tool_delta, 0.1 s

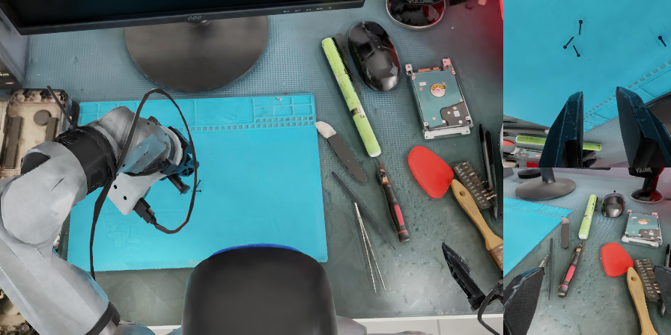R 283 741 174, -43 27 86, 90 3 43, 82. L -91 787 288, 22 95 22, -67 -2 74, 22. Camera 851, 0 94 33, 100 0 0

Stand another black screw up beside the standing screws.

R500500500 L526493506504525511501
